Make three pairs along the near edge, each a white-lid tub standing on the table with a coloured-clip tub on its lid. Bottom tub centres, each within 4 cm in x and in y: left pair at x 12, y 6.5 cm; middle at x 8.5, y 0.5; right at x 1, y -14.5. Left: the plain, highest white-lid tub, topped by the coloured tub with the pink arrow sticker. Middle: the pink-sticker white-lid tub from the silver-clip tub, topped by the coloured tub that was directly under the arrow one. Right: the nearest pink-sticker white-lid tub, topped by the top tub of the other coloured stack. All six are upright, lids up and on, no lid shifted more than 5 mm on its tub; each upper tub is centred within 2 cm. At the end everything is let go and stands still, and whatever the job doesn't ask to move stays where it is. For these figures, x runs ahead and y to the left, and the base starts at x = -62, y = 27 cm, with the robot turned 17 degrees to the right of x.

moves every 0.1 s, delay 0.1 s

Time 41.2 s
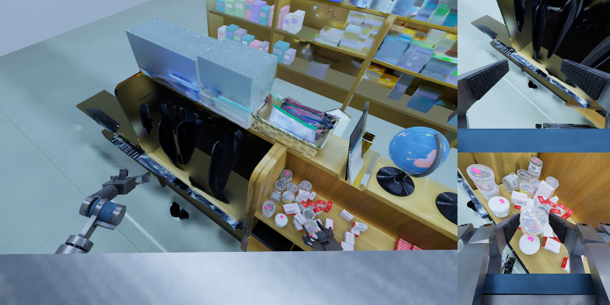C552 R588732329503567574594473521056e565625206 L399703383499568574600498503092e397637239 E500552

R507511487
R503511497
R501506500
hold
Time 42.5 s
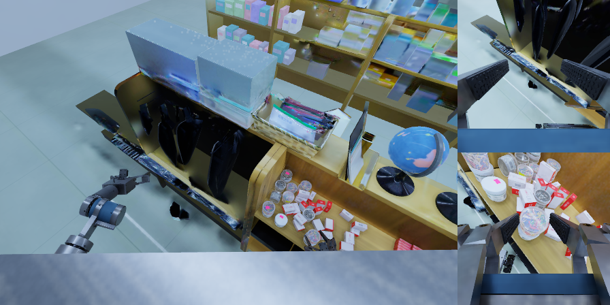C552 R590739326503567574594473521074e574627203 L399703383499568574600498503092e397637239 E500552

hold
hold
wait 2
R498490500
R495479501500501501500
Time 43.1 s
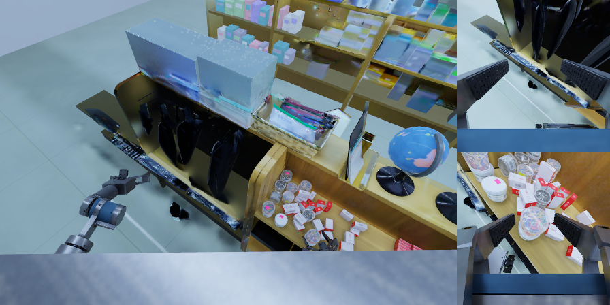C552 R589738326503567574594472521075e570626205 L399703383499568574600498503092e397637239 E500552

R493483515500504503500
R492491528500507504500
R498494543500511505500
R505495553500513507500
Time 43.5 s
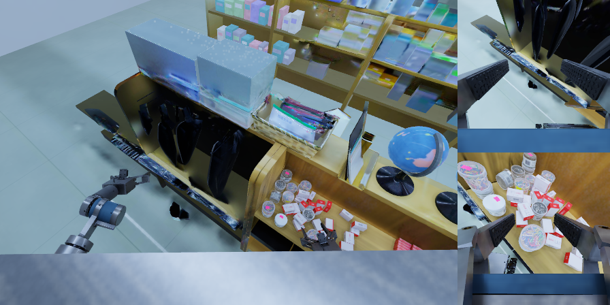C552 R589732337508567574597477511075e559624216 L399703383499568574600498503092e397636239 E500552

R508496560500514508500
R511497564500515508500
R512497564500514507500
R512493562500515508500e507477578 L499498500e502485501
